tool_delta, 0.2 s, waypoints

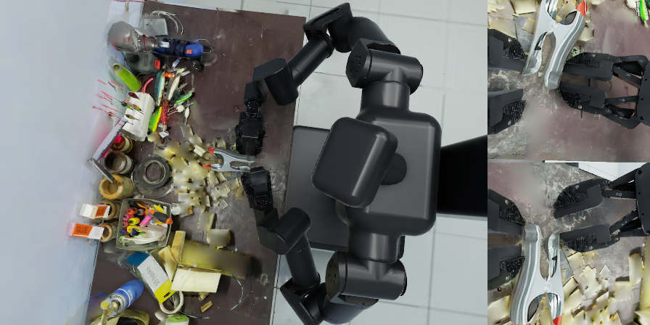R 0 1146 165, -6 81 -58, -100 0 9, 17. L 20 1146 84, -11 82 57, 98 0 19, 26. Camera 1164, -2 99 11, 100 2 0

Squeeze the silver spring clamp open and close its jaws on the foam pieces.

R514499502505505497499 L527500504498505502498
